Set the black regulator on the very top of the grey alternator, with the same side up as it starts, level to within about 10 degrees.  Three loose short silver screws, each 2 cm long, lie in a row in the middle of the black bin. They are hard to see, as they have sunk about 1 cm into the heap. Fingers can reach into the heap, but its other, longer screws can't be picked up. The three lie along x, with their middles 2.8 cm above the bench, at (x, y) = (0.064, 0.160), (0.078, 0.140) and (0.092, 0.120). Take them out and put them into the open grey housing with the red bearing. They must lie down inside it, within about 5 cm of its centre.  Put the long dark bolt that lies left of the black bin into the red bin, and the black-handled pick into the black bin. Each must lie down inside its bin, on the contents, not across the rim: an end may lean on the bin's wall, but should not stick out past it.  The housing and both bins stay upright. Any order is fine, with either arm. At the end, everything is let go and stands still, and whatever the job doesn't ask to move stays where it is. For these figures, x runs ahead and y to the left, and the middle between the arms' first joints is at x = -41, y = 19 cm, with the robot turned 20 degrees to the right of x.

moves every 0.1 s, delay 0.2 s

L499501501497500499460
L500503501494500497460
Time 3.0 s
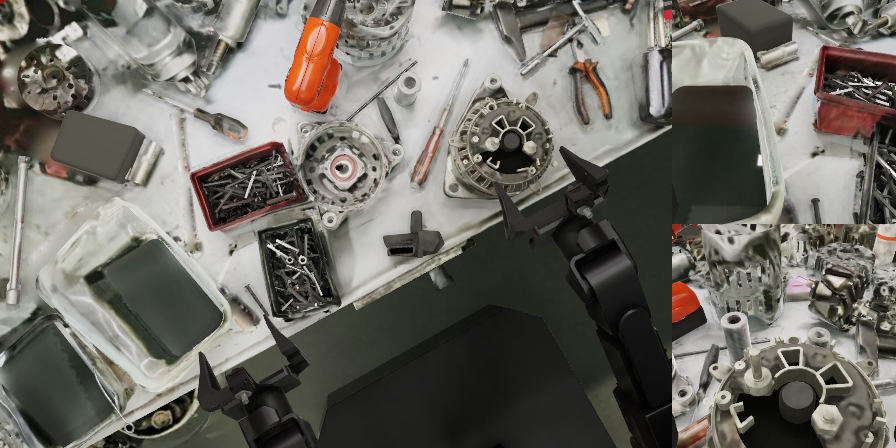C586 R560756287456533584589500546099e624772190 L459764230455540580587498550099e507772124

L498502504490500495460
L497500507487500494460
L496499509486500494464
L496503508485500493479
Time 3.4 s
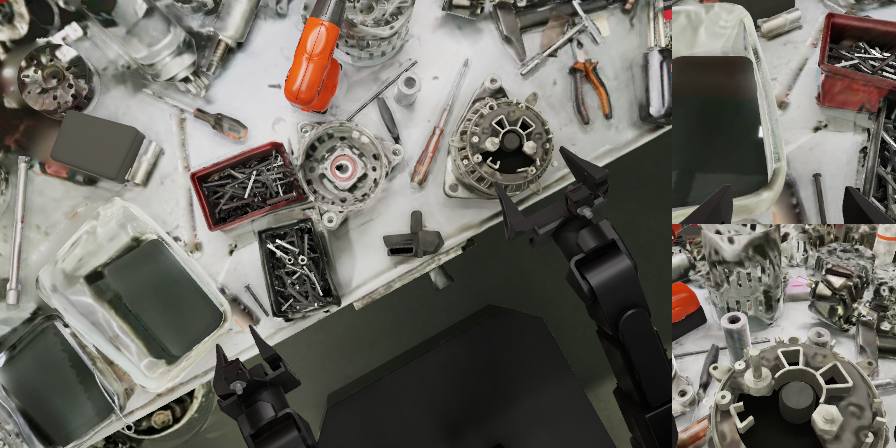C586 R560756287456533584589500546099e624772190 L459767230459555572586499550034e505772128

L495505507484500492500
L494506507483500492500
L493505507484500493500
L492505507483500493500
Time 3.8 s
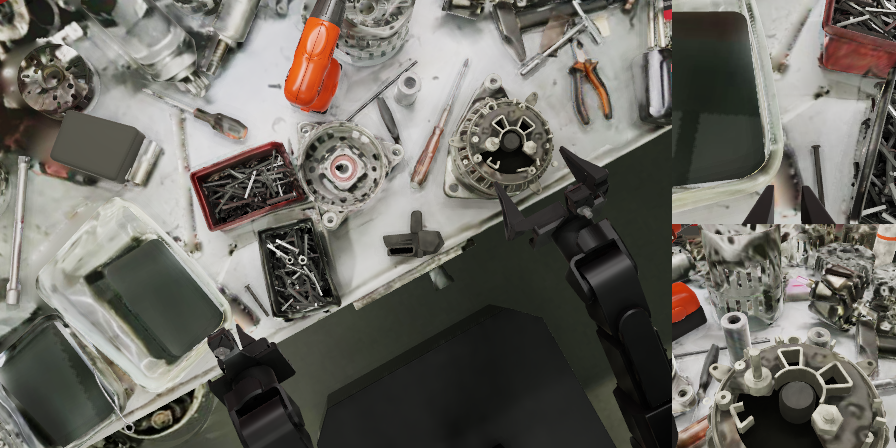C586 R560756287456533584589500546099e624772190 L459769232468576557586499551012e497770139

L492507506482500493500
L492506507483500493500
L481508496477503501500
L485508497477502498500e407406524
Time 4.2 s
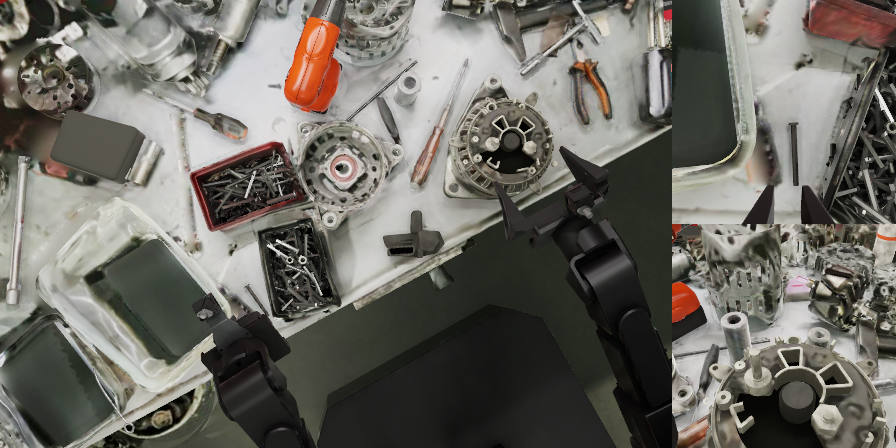C586 R560756287456533584589500546099e624772190 L460771236481589541585494552012e477758148

L490508501478502497500
L491507503480501497500
L491508502481499494500e480449534
L488509499481499496500
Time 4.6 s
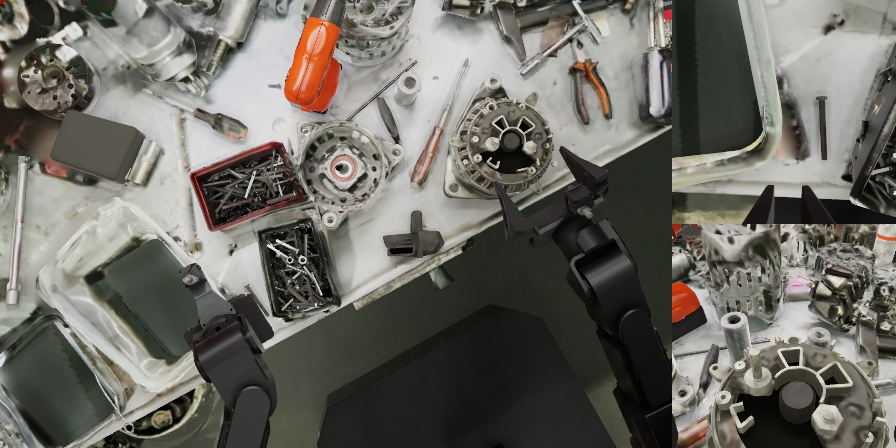C586 R560756287456533584589500546099e624772190 L459773237492599515587499550012e445728156

L485506503485497498500
L490509505487497498500e500472530
L498515508489496499500e507482531
L505515515492497501500
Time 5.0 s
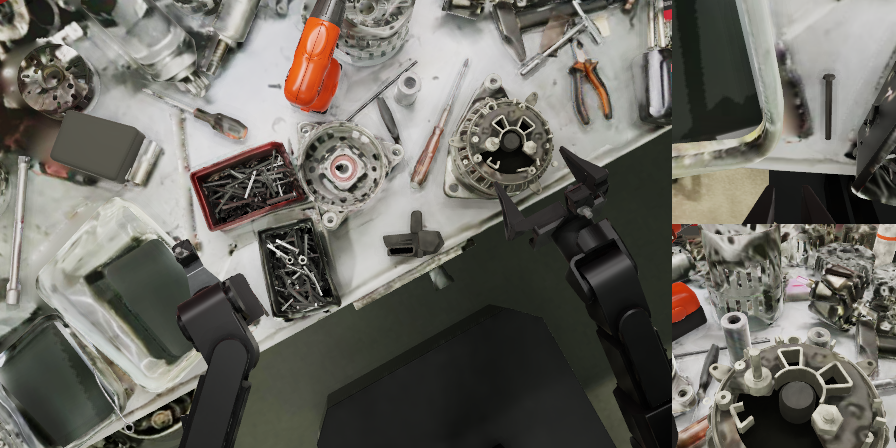C586 R560756287456533584589500546099e624772190 L456776236501600491585504552012e443715169

L507511512495498500500
L506511508495498500500
L505509506496497500500e508489520
L507507508497498499500e508486522
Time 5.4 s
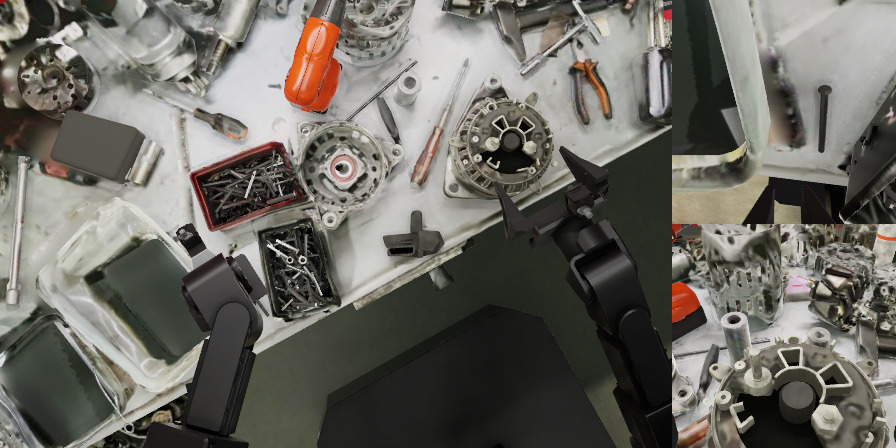C586 R560756287456533584589500546099e624772190 L457780241500599483584509554012e445711178

L502502509497500503500
L503504508498498501500
L506507505497499500500
L506506503e506490514
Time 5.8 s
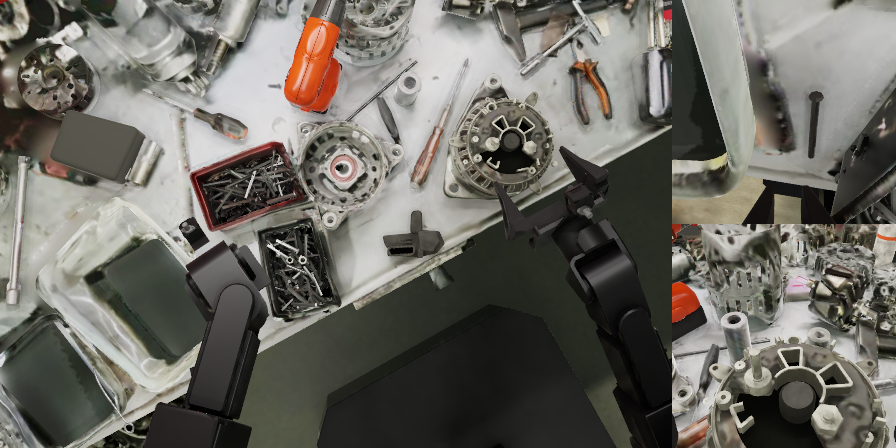C586 R560756287456533584589500546099e624772190 L459782243501598480582511557012e448708183

L505506503498499499500e506487515
L499502506498500503500
L502501507
L504502503
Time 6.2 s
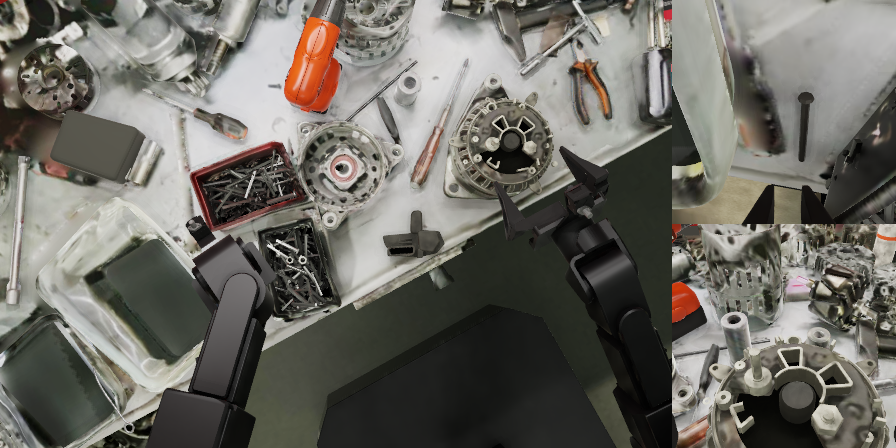C586 R560756287456533584589500546099e624772190 L460784244503597477581512558012e450706187

L502502501e503494506
L501502500e502494505
L498499501
L500499503
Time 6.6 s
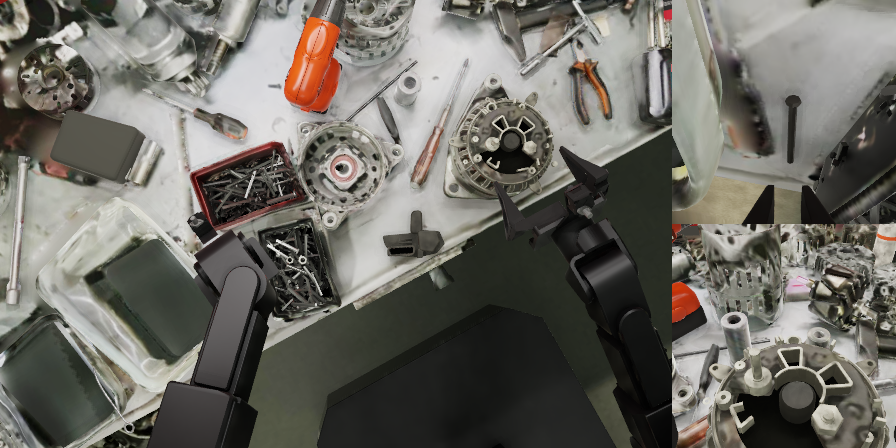C586 R560756287456533584589500546099e624772190 L461785244503597476581512558012e451705189

L502499502
L503500502
hold
hold
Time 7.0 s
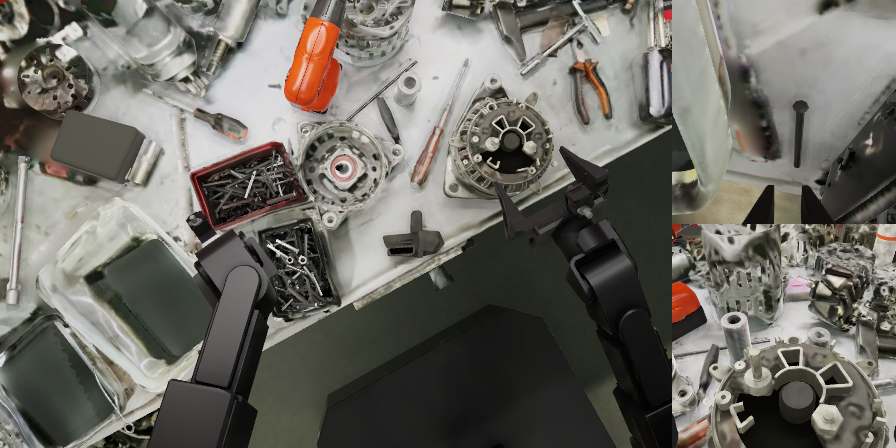C586 R560756287456533584589500546099e624772190 L461785245502597476581512557012e451705190

hold
hold
hold
hold
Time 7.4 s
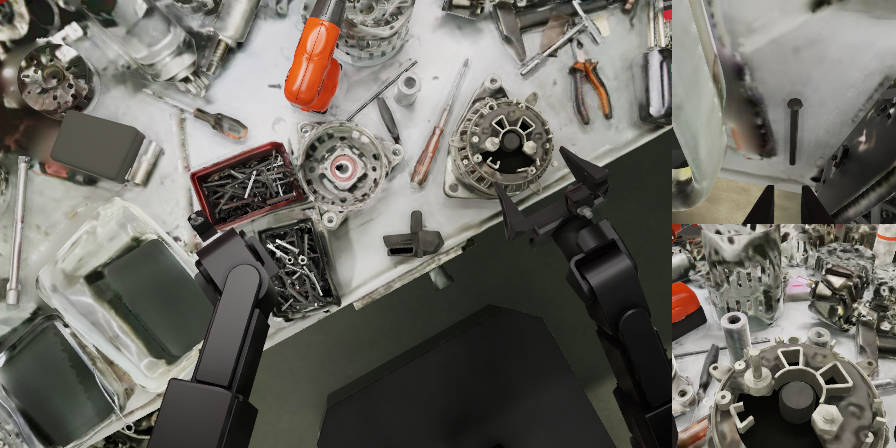C586 R560756287456533584589500546099e624772190 L461785245502597476581512557012e451705190

L500509499
L501517498499501500500
L502525495
L503529493
L503524491e505506504
L502520493e505502505
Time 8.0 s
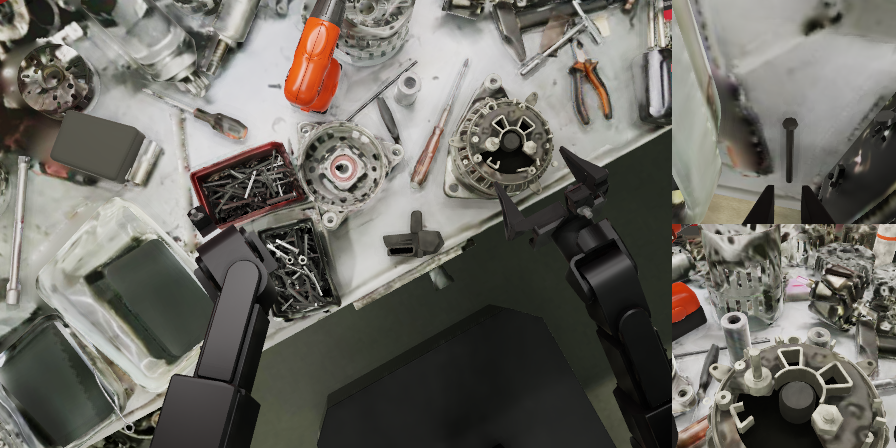C586 R560756287456533584589500546099e624772190 L461790246501597477582512556012e453706191

L498516495
L498511499
L500512496
L500511497
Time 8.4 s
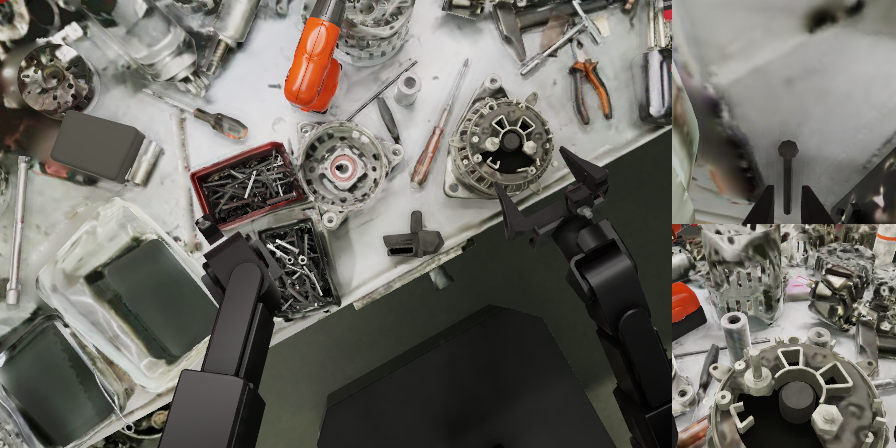C586 R560756287456533584589500546099e624772190 L461796244502597476581513557012e455708192

L502514495
L503514494
L503513494e503502502
L502512495e503502502
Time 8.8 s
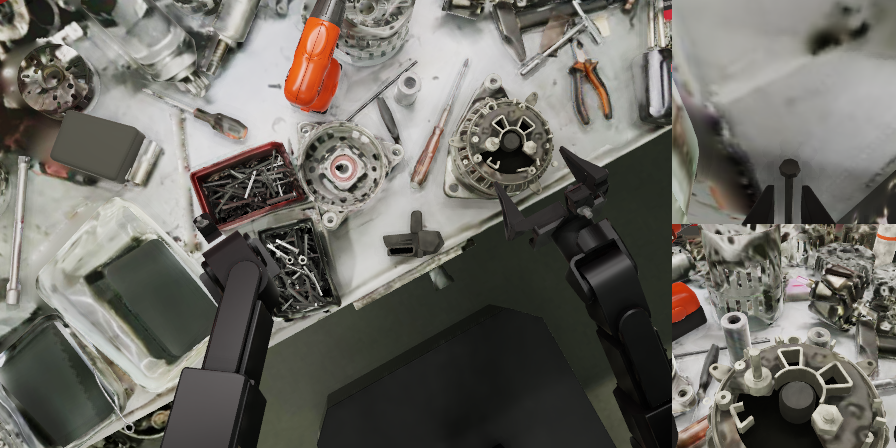C586 R560756287456533584589500546099e624772190 L461798245501597476581513557012e455709193

L500511493
L502511492
L502511492
L502511491
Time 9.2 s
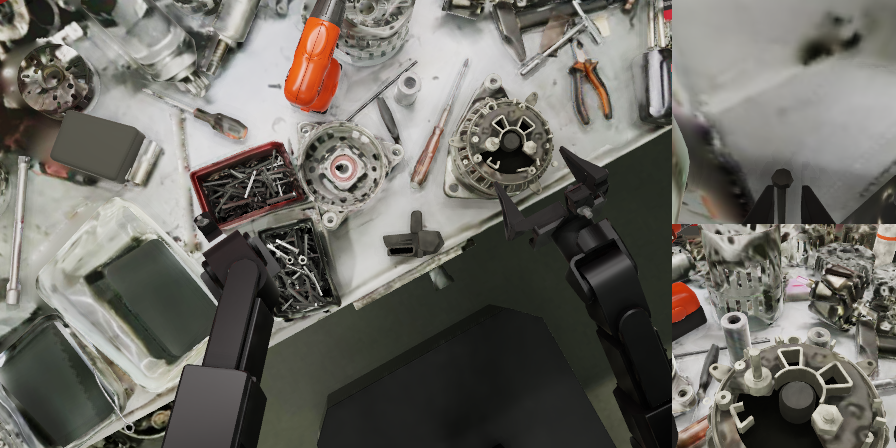C586 R560756287456533584589500546099e624772190 L461799246502598478581511557012e456709194

L503511491
L503511491
L503511491
L503511491
L503511491
L503506491
L503501491
L506501494
L507501498
L508502500
L508505500
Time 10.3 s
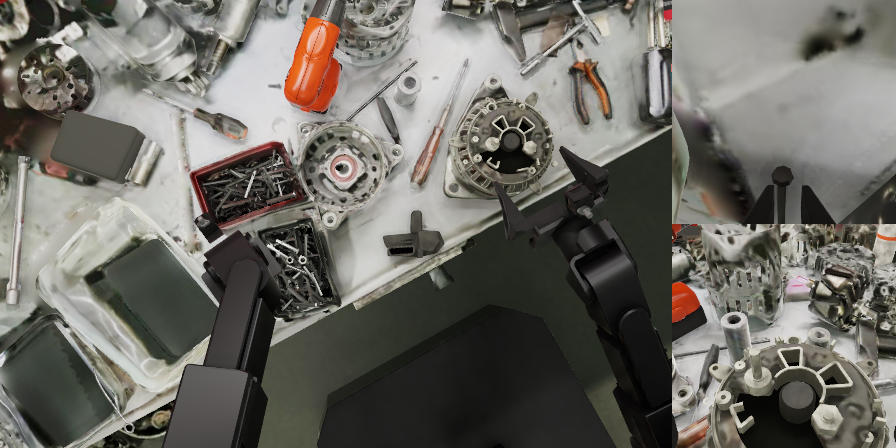C586 R560756287456533584589500546099e624772190 L461799245501597477581512558012e456709194

L507508500
L508510499
L509511498
L509511496
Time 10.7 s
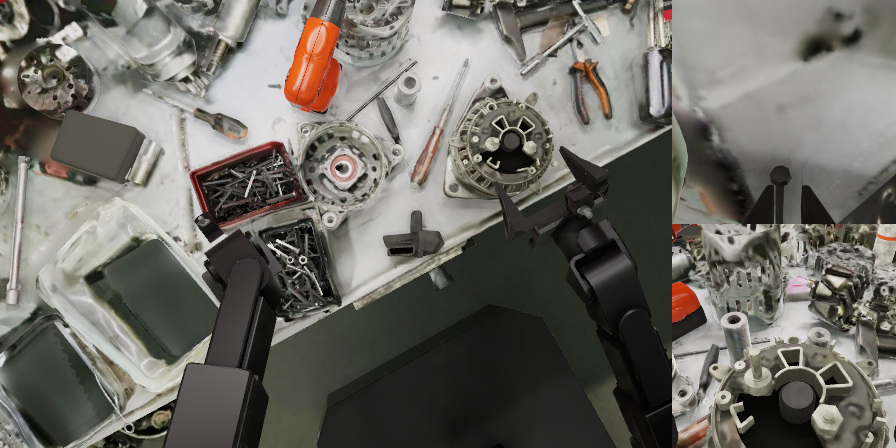C586 R560756287456533584589500546099e624772190 L461799246501597477580513558012e457709195

L509511495
L509510494
L509510494
L509510494
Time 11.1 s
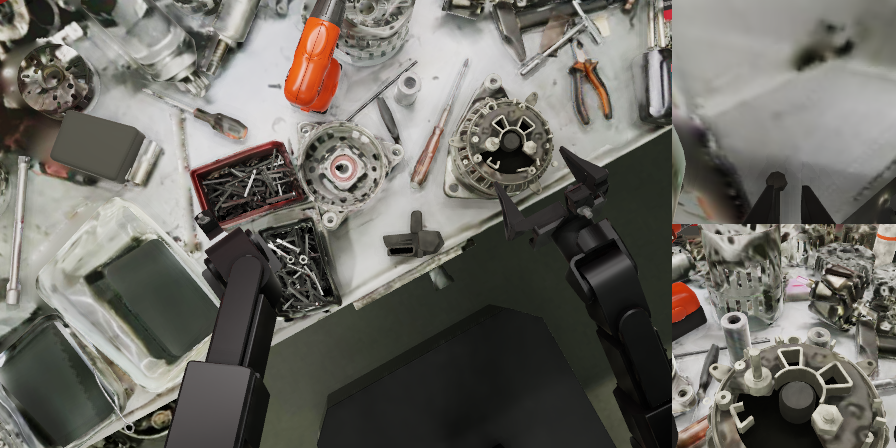C586 R560756287456533584589500546099e624772190 L461799247501597478580513558012e456709194

L509510494
L509510494
L509510494
L504501495503502498505
L499491495506502498505
L501492492511504496500
L500495491515506495500
L501500488513505494500
L504504487510505494500
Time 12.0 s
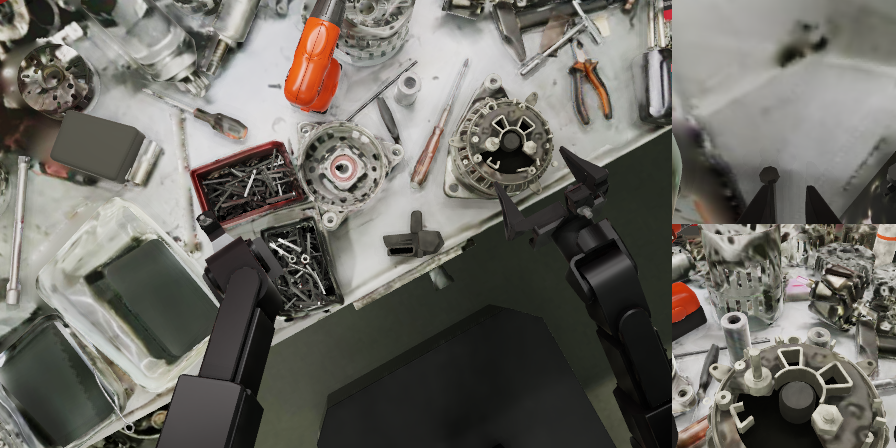C586 R560756287456533584589500546099e624772190 L461796247502600493584502554015e452709188

L504506492505503496500
L501506494
L499507496
L499506497
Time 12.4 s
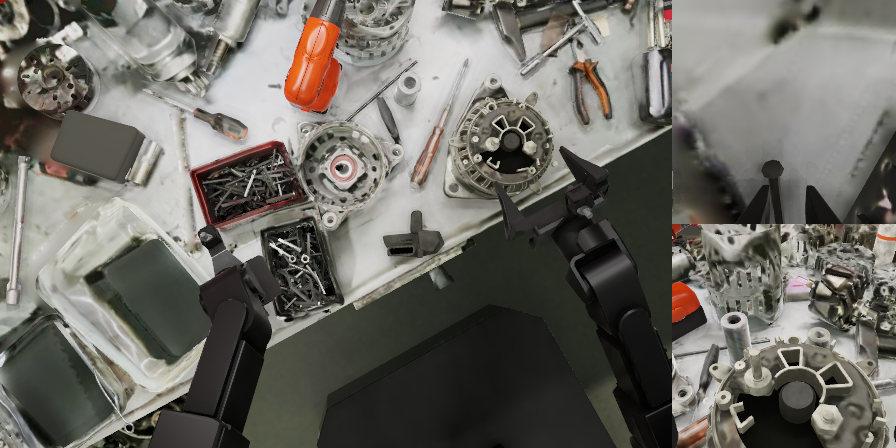C586 R560756287456533584589500546099e624772190 L463799245507600501587494550015e447711181

L497507497
L497508497
L497508495
L499505496
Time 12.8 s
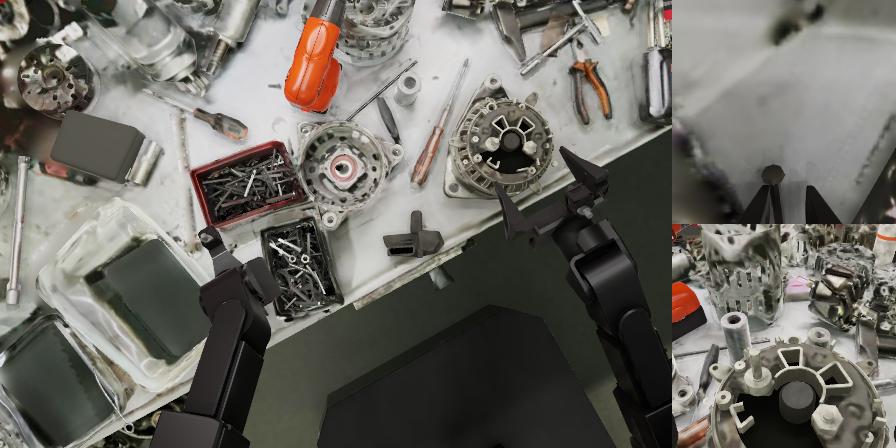C586 R560756287456533584589500546099e624772190 L462801244506600501586494550015e447712180

L499503498
L499503498
L499502498
L499502498
